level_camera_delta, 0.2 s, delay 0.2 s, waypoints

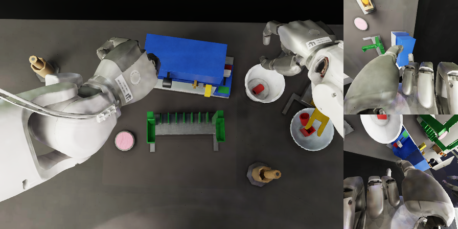R 206 695 260, -31 94 14, -23 7 -97, 27, tips -53 -69 199, -49 -102 198, -29 -70 100, -9 -76 95, 9 -85 85. L -78 600 193, -17 84 51, 73 -24 64, 26, tips -46 79 194, -43 112 193, -23 78 97, -4 79 90, 17 85 83. Camera 866, -1 99 16, 100 1 0

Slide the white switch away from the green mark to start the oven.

done
